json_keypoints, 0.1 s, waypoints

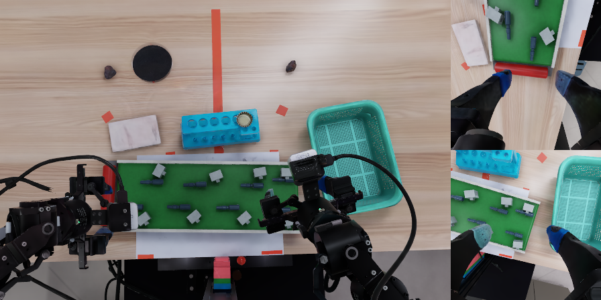R 207 -129 145, 46 12 -88, 24 -97 0, 78. L 179 203 113, 12 -25 -96, -99 -1 -12, 59. Camera 159 3 856, 16 -2 -99, -3 -100 1
{"right": {"points": [151.1, -143.1, 250.7, 194.7, -81.1, 145.5, 218.3, -176.6, 145.0]}, "left": {"points": [164.9, 232.8, 227.9, 140.2, 203.0, 107.6, 218.7, 203.6, 117.4]}}

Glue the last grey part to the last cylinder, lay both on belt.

{"right": {"points": [151.1, -142.7, 250.7, 194.9, -80.8, 145.3, 218.5, -176.7, 145.1]}, "left": {"points": [156.4, 243.0, 243.9, 126.7, 212.7, 121.3, 224.1, 213.6, 137.1]}}
